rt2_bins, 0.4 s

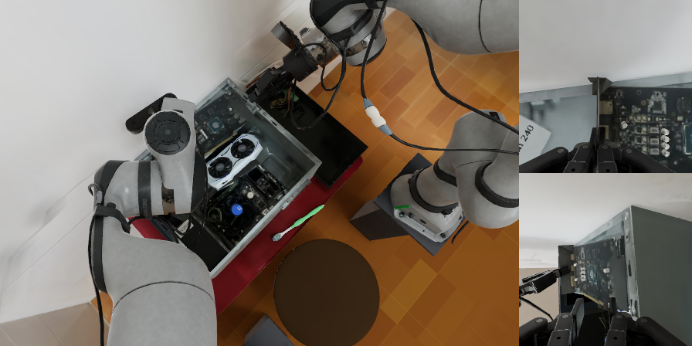R 504 -159 229, 26 82 -51, -7 -51 -86, 32. L 560 75 201, 34 -5 -94, -13 -99 0, 3. Camera 211 123 997, 18 -18 -97, -71 -70 0

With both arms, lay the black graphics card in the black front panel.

0 128 128 128 128 128 128 165 129 132 128 102 132 128 255
